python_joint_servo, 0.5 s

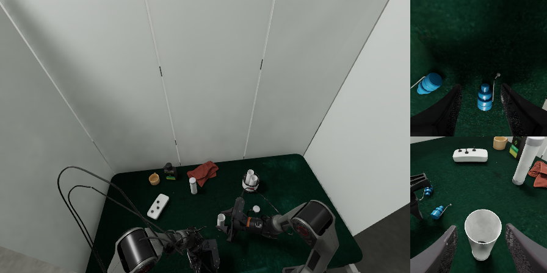R joints 32 105 -22 -36 -49 7, 242 -38 92, 39 77 -51, 89 -45 0, 61. L joints -59 105 -41 -2 31 29, 125 87 22, 0 0 -100, -100 -8 0, 50. Camera -80 37 975, 70 -4 -71, -8 -100 -3
right.servo_j([0.565, 1.828, -0.377, -0.629, -0.855, 0.127])
right.gripper.move(0.061)
left.servo_j([-1.031, 1.830, -0.714, -0.035, 0.533, 0.509])
left.gripper.move(0.050)

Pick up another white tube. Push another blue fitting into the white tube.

right.servo_j([0.567, 1.828, -0.375, -0.616, -0.857, 0.132])
right.gripper.move(0.019)
left.servo_j([-1.036, 1.850, -0.700, -0.040, 0.518, 0.521])
left.gripper.move(0.008)
